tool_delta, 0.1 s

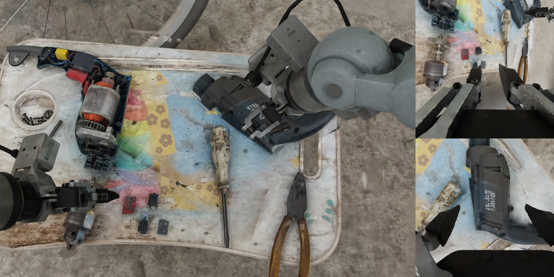R 92 898 409, -25 93 26, 71 0 71, 92. L -143 825 237, 55 80 25, 83 -55 -8, 24. Camera 960, 0 93 37, 100 0 0

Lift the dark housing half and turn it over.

R504499505501498499500 L503500496497500499501
